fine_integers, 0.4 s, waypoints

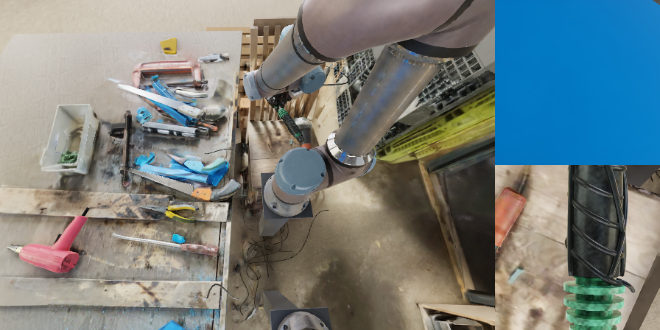R -16 -579 45, 0 1 -100, 91 43 0, 21. L 366 592 467, 84 3 -54, -3 100 1, 87. Camera 143 4 760, -2 -42 -91, -100 4 1
-1579,-57917,4534,-16827,-26495,-67,2107,36574,59156,46730,-245,21371,310,8741

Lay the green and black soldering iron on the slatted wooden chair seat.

-2612,-60158,-13607,-16858,-26492,-41,20,36574,59157,46734,-244,21370,311,8746
